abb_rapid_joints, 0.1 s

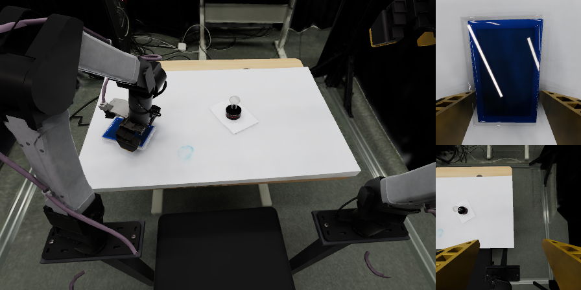R joints -13 76 98 -83 -6 -11, 274 -351 329, 50 1 -86, 1 -100 0, 94. L joints -19 107 61 -44 -17 -89, 311 255 16, 10 28 -96, 94 -34 0, 94. Camera -158 59 579, 59 -6 -80, -7 -100 3
T_ROB_R: MoveAbsJ [-12.6,75.7,98.2,-83.1,-6.4,-10.8], vmax, fine, tool0;
T_ROB_R: g_MoveTo 94.0;
T_ROB_L: MoveAbsJ [-19.2,107.2,61.0,-43.8,-16.5,-89.0], vmax, fine, tool0;
T_ROB_L: g_MoveTo 94.0;

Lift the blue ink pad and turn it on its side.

T_ROB_L: MoveAbsJ [-19.2,107.1,61.0,-43.6,-16.7,-89.0], vmax, fine, tool0;
T_ROB_L: g_MoveTo 92.0;
